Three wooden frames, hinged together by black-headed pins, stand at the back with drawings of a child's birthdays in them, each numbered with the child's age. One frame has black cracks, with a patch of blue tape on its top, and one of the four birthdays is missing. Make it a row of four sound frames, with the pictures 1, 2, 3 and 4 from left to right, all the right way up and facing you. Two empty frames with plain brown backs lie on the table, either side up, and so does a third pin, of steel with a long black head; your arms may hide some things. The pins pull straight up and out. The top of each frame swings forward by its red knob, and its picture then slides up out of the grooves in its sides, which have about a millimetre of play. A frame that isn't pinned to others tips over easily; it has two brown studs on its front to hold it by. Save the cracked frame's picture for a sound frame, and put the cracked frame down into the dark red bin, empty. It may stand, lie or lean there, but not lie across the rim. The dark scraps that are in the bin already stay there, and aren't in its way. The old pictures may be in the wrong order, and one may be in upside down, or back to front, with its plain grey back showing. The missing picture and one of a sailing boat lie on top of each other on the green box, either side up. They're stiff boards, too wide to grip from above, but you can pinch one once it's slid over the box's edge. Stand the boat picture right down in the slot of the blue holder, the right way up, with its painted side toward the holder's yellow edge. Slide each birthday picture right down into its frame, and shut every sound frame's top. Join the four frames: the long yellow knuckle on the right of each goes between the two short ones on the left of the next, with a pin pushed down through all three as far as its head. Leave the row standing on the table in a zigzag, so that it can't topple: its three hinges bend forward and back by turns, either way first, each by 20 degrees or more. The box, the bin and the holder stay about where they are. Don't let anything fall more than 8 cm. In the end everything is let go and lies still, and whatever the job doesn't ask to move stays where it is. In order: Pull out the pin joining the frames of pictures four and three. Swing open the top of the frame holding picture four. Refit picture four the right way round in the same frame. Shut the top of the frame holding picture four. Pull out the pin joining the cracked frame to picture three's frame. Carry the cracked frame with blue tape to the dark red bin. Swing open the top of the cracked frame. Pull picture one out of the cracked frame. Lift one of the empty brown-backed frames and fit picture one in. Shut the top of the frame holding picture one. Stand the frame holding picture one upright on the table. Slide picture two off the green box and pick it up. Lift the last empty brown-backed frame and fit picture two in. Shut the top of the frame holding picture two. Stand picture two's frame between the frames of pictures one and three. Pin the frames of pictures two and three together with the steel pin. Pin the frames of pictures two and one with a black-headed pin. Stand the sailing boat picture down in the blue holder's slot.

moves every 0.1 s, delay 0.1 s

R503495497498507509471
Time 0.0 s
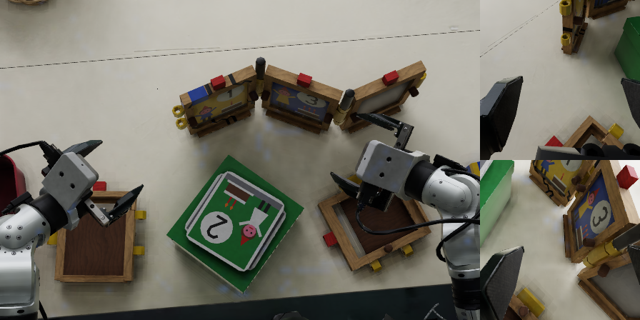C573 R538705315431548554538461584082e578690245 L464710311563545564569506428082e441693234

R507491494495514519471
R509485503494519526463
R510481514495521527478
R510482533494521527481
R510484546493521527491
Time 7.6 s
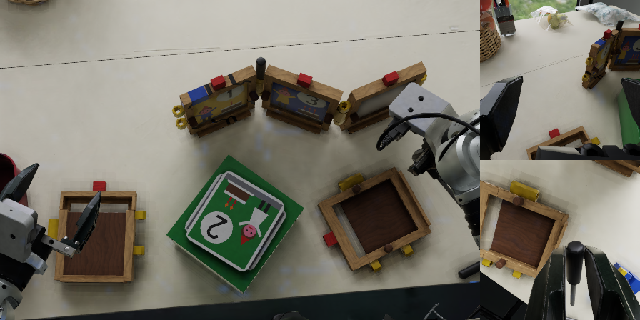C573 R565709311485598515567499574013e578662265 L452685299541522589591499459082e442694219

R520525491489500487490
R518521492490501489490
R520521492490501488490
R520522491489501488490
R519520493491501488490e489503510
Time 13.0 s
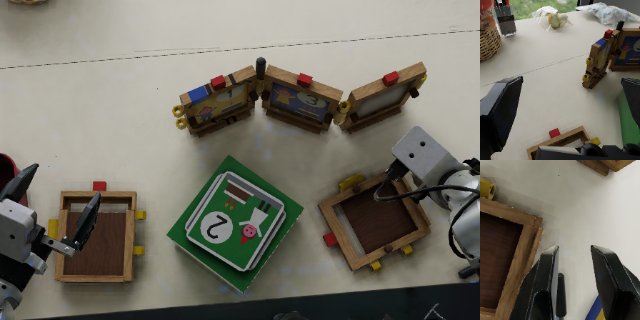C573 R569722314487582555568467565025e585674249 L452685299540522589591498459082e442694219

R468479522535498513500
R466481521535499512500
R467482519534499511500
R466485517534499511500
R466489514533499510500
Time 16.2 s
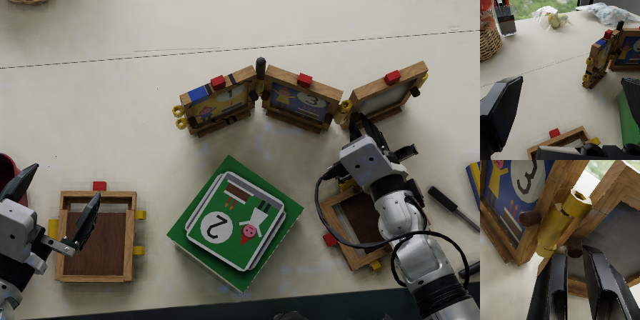C573 R545716331473522594580451535012e574695245 L452685299540522589591498459082e442694219

R497499501500499500489
R497499500500499500489
R498499500
hold
hold
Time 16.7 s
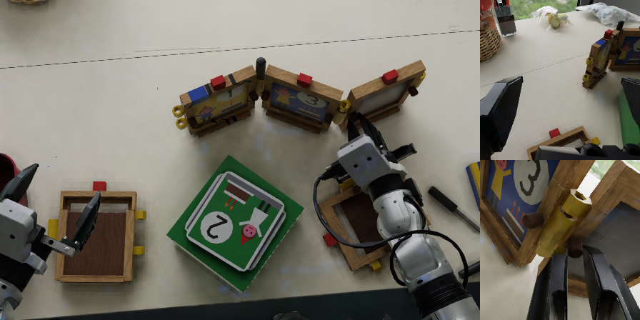C573 R545716331472522593580451535012e574695245 L452685299540522589591498459082e442694219

hold
R503500497 L524487506502506503469
R505500494 L547474513504513505469
R508500492 L566466517505520507460
R511499491 L568470516503520506467
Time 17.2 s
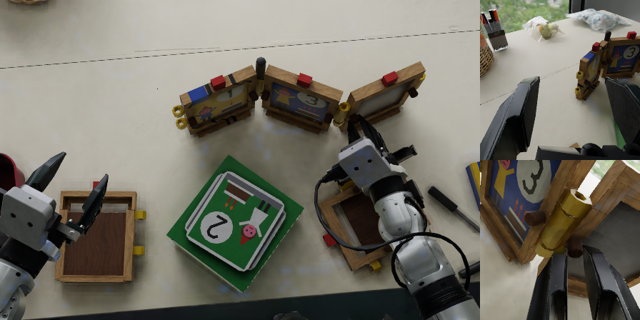C573 R545716330471522593579451536012e574694244 L462678303547519586587505451048e440692227

R512499491 L568472516502520506460
R512499491 L567474517501520507472
R508499495 L566475518501519508489
R506499497 L565476519501519508500
R504500499 L542489513499512505500
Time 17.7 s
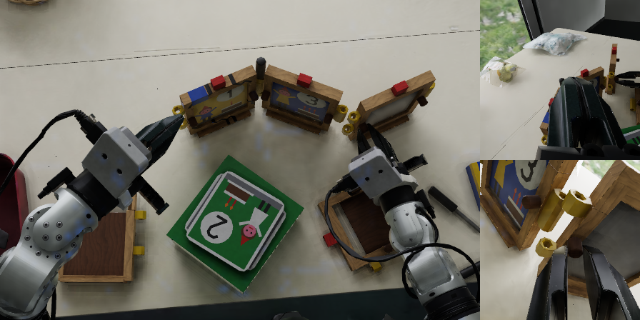C573 R548716327471522593579450536012e577693240 L495659312572519567563521425000e442680254

R504499499 L517501509498504503500
R510487493 L503503503
R516475485 L502497501
R508455479508500492490 L501496501
R495441478515498486490 L501496501
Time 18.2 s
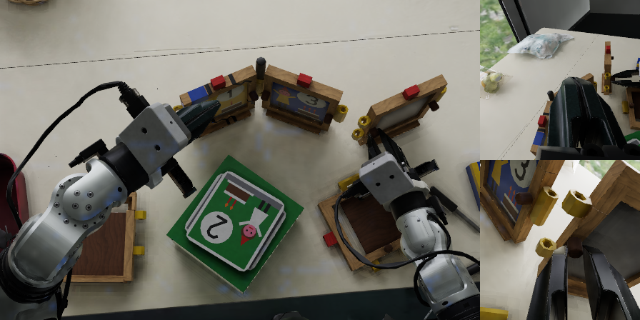C573 R552712323472523593578449536012e580690238 L499660314574523564560521423000e445676260

R481433479521497479490 L501496501
R476433480524496476490 L500497501
R465443486525496474490
R458454492525497473490
R443473502523498474490
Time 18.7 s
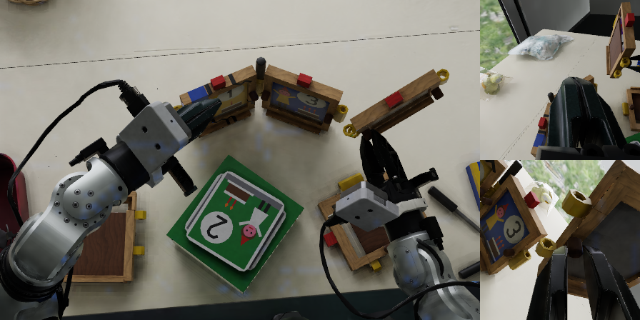C573 R541687315469502595556420520012e585683237 L499659315574522564560521423000e445676261

R435489509521499474490
R430501514519499473490
R430507515519500471490
R457510510512501480490
R484508504506502488490
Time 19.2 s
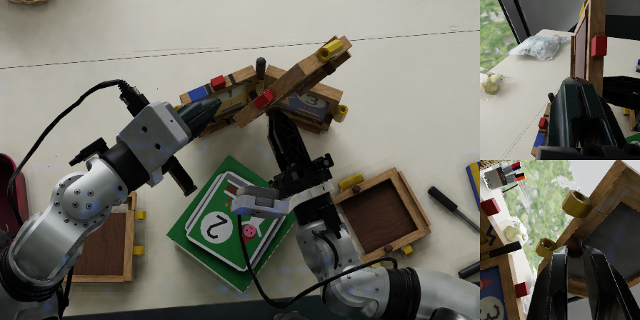C573 R511680319460482590526404493012e570689259 L499659315574522564560521423000e445676261

R504504502502503496490
R502498500503501499490
R501496501503501500490
R501496500
R501497500
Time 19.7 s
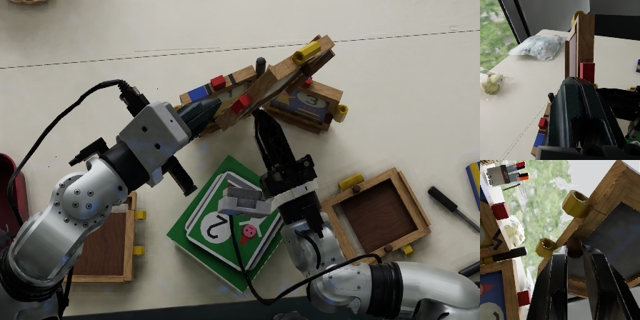C573 R509682319460483590519402490012e567689261 L499659315574522564560521423000e445676261

R501498500
hold
hold
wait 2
L508503505498500500500
L516506511
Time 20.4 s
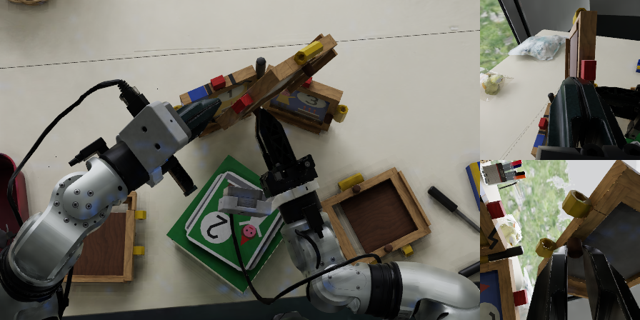C573 R509681320461481590519403488012e567689261 L500659315574521564560521423000e446676261

L520509501497499500500
L518510487
L520511477
L521512476
L524516484
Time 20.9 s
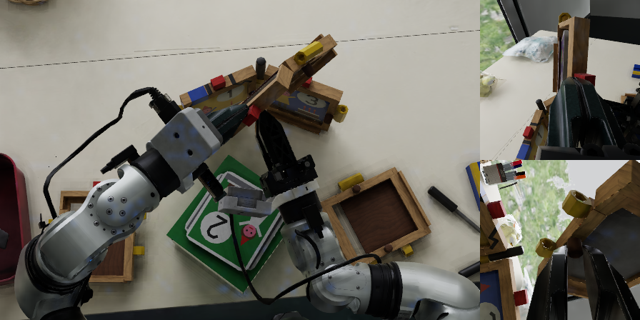C573 R509681320461481590519403488012e567689261 L508661313574521564561519423000e452678265

L525520489e510509501
L517517495e502504499
L510511496
L496502496499501501514
L485498494499501501507
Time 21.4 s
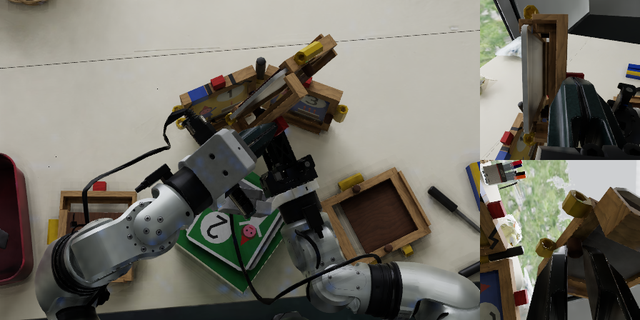C573 R509681320461481590519403488012e567689261 L514665310573522564561520423003e455681265

L480500500499501501512
L483505505499501500506
L486506510499500500505
L491504507
L494505506
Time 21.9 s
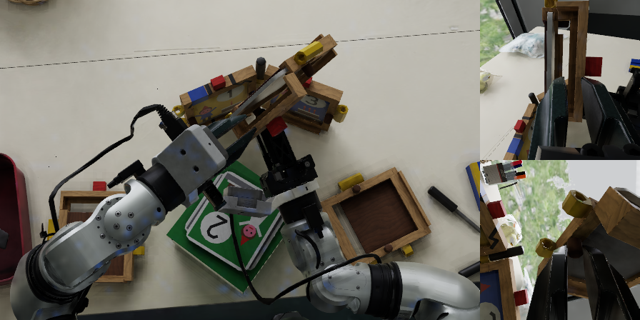C573 R509681320461481590519403488012e567689261 L507665311573523564561520423013e449680262

L495506505
L493507506
L493506505
L493506505
L493505505
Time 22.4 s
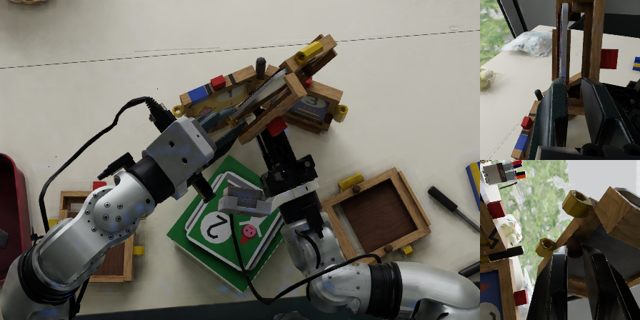C573 R509681320461481590519403488012e567689261 L505666313573523564561519423013e447680260

L495505505
L497504503
L499504501
L499504500
L499504500
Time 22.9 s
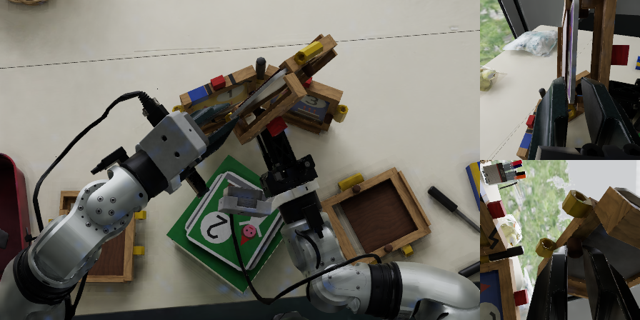C573 R509681320461481590519403488012e567689261 L503666315574522564561519423013e446680260

L499504500
L500503500
L500502499
hold
hold
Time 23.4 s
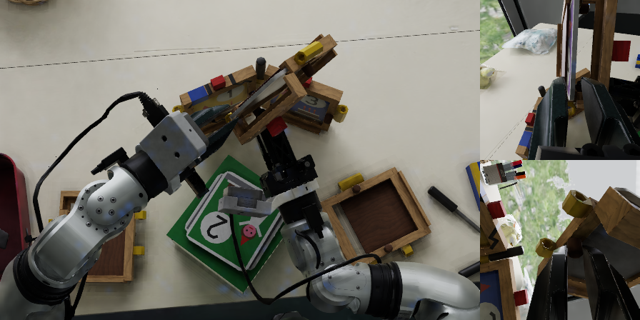C573 R509681320461481590519403488012e567689261 L503667315573523564561519423013e446680259

hold
hold
L504502503
L507505506
L509506508
L508504507
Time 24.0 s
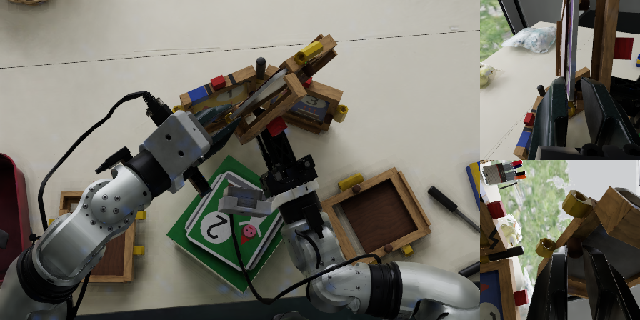C573 R509681320461481590519403488012e567689261 L504669315573524564561518423013e447681260

L508502506
L506501505
L506501505
L506502505
L507501504502501500500
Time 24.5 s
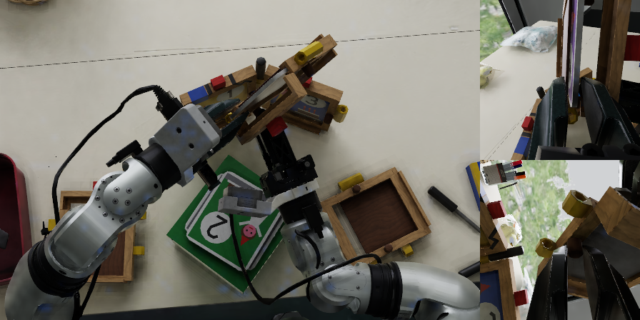C573 R509681320461481590519403488012e567689261 L506671318573524564561518423013e448681261

L505500502
L503498501
L502497500501501500486
L502498500500501500486
L502498500
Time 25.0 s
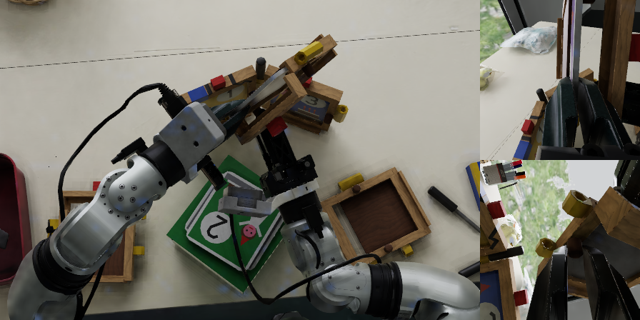C573 R509681320461481590519403488012e567689261 L507671319573524564561520423004e449682261

L501498501
hold
hold
hold
hold
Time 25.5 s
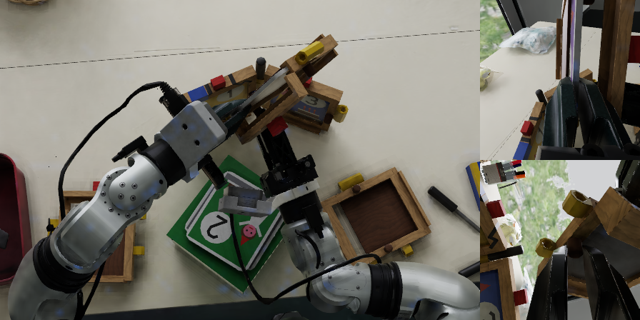C573 R510681320461481590519403488012e567689261 L507671319574524563560519423004e448681261

hold
L493493493
L487487487
L481481481
R501501501 L480480480
R501502501 L479481479
L479481479
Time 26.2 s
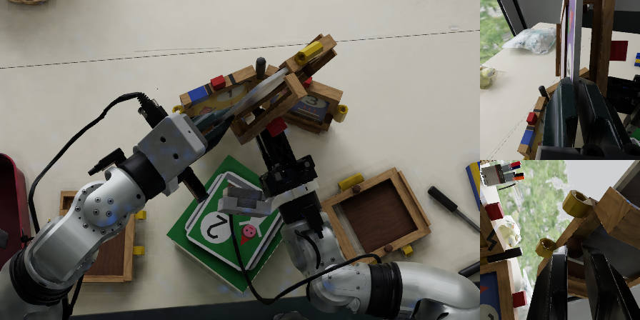C573 R509681319461480590520403488012e567689261 L502665313574524563560520423004e445679259

L479481480
L480482480
L480482480
L479483480
L486491487
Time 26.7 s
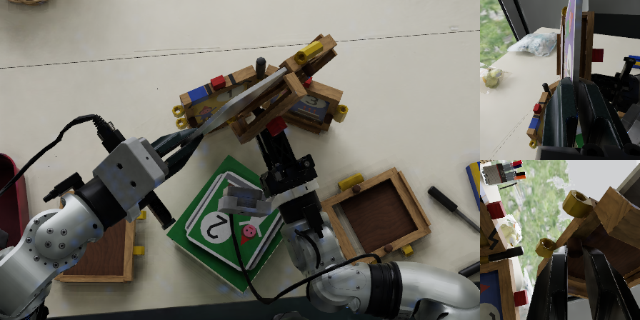C573 R509681320461481590519403488012e567689261 L493656304574522564561521423004e440674255

L494498493e491494490
L499504498e494497493
L499505499
L500505500
L499506500
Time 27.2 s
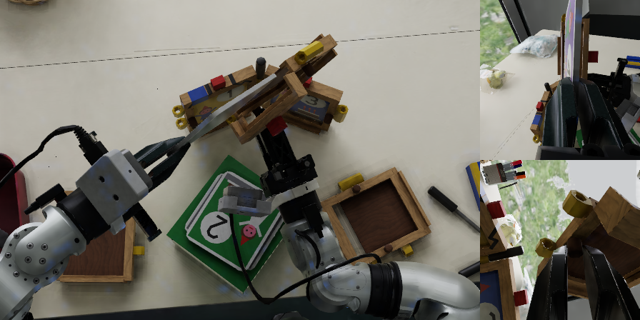C573 R509681320461481590519403488012e567689261 L491654301574522564560521423004e438672253

L499504500
L499503500
hold
hold
hold
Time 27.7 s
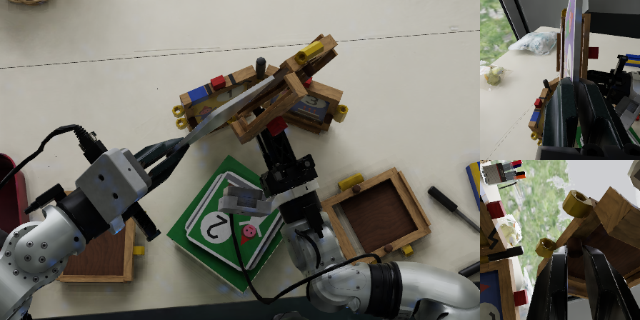C573 R509681320461481590519403488012e569687261 L491655301574523563560520423004e437672251

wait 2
R504504492493495492490 L501501496507505506497
R509509484486489485490 L501503492515511512497
R511512478481485480490 L499502491522514516497
R506512475480483481490 L500499490525516517497
R505512475479482481490 L501497489525517518497
R507511475479483481490 L502499488525517518497
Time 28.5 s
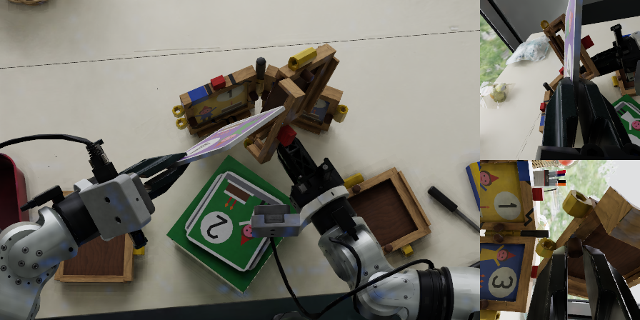C573 R515687313446512584493401510012e580676258 L492657298580526554539545420004e435674246

R508511475479483481490 L502501488524517518497
R508511475479483481490 L501502489523516517497
R509512475479483480490 L500502489523516518497
R511513476479484480490 L500503489523516518497
R513513477479484480490 L500504489522517517497
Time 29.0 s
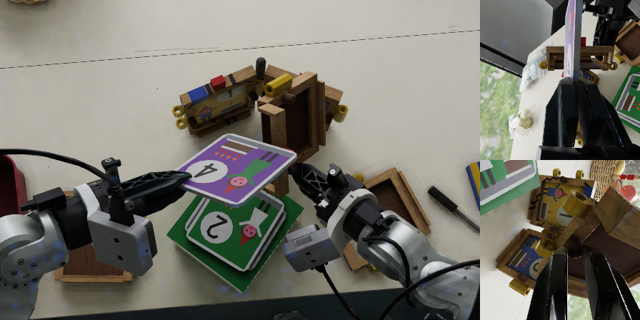C573 R521692301439552559458415531012e587659250 L493657292585533541503575434004e434675244

R516513477479485480490 L500504489522517517497
R517512478479486479490 L501505489522517517497
R518512478480486479490 L501507488522517517497
R512507487486491487490 L501514488522517517497
R508503495493497494490 L501520488522517517497e499500497
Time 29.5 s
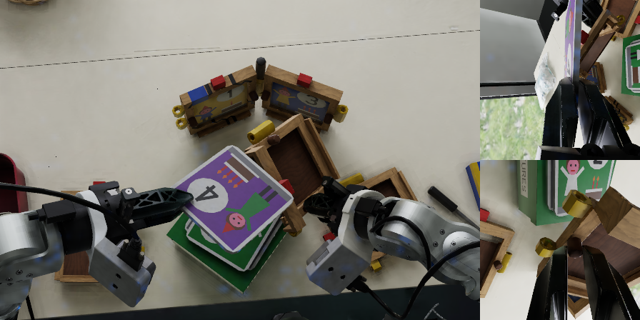C573 R527697290450583527426444536012e587655250 L494660287584545531467587464004e435676245

R504501500497501499490 L501536488522517517497e498507490
R502499501 L500550488521517517497
R502499502 L502535492514512510497
R502499502 L502515496508506505497
R502499502 L501502499502501501497
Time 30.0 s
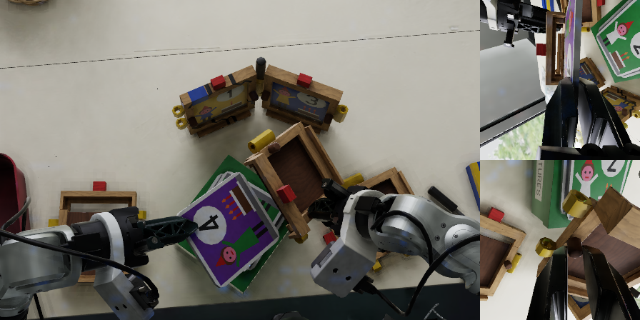C573 R529698289453585522423448537011e586655251 L494674282579555527443582497004e436680243

hold
hold
hold
hold
L504501502
L506502504
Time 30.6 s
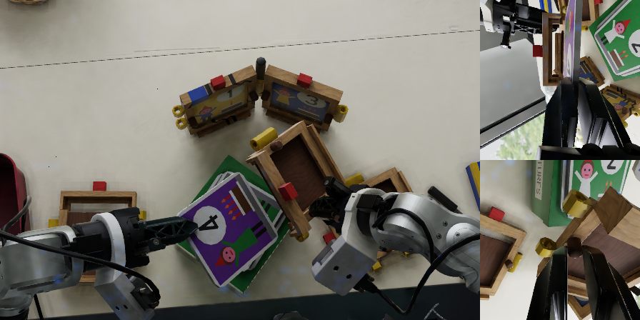C573 R529698289453585522424448538011e586655251 L494675283578556527443582497004e436680243

L507504505
L504503504e496491500
L504503504499500501497e496490500
L504504504
L507503505
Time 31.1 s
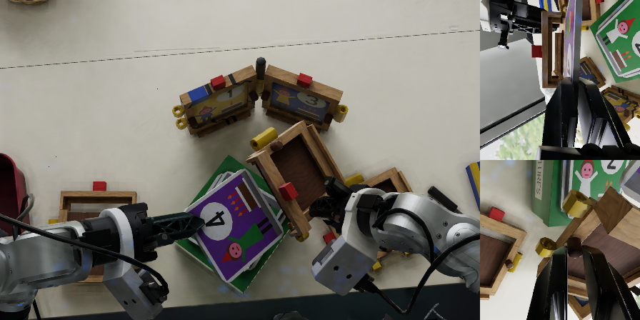C573 R529698289453585522424448538011e586655251 L496676284578556527442582497004e436679244

L506503505
L504502504
L502501502
hold
hold
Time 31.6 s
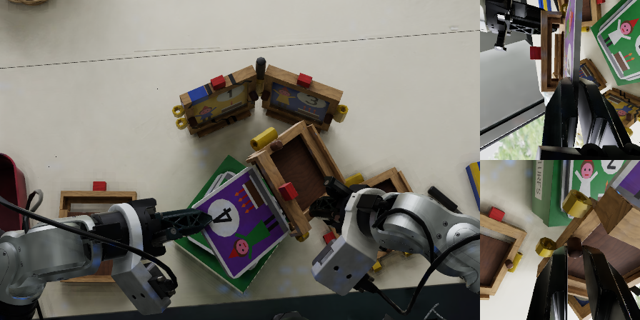C573 R529698289453585522424448538011e586655251 L498677285578556526442582497004e436680245

hold
hold
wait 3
L500500501
L501500503500499500497
L502501504
